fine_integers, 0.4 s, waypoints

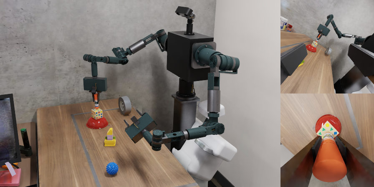R 585 -189 185, -1 0 -100, 86 -50 0, 25. L 480 272 236, 10 -99 14, -82 -1 57, 80. Camera 944 1675 914, -32 -88 -34, -94 34 0
58488,-18855,18480,27228,15660,-98,2515,48007,27167,23565,13568,-6168,8668,8000

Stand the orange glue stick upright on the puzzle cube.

58465,-18608,17758,27289,15655,-4,991,48017,27181,23538,13571,-6158,8665,7920
